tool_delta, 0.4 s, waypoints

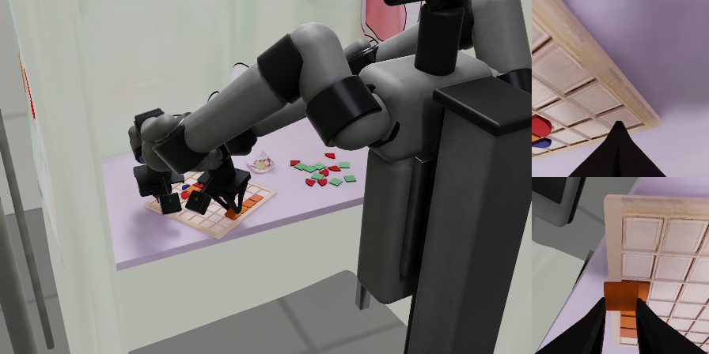R -72 826 1224, 21 97 14, -81 9 58, 24. L -249 849 1296, -14 93 33, -92 0 -39, 0. Camera 867, 0 52 85, 100 0 0

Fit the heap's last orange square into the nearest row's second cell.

R505502506502499501495 L502501501500501500500
